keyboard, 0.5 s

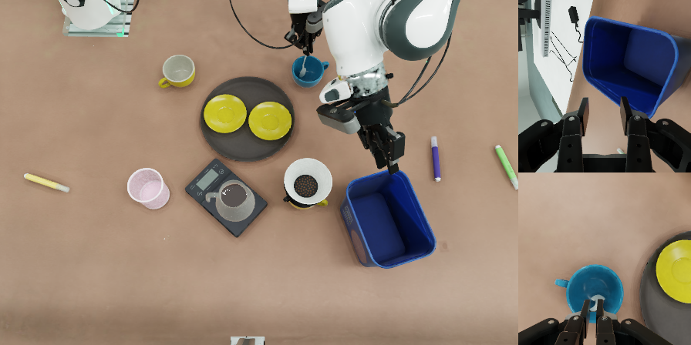R 133 896 661, 17 96 -21, -77 -1 -64, 11. L 272 774 278, 36 67 -65, -32 75 58, 38. Camera 1038, 0 95 32, 100 0 0

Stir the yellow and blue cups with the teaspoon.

R> d32 r1 s10 x11 L> x1
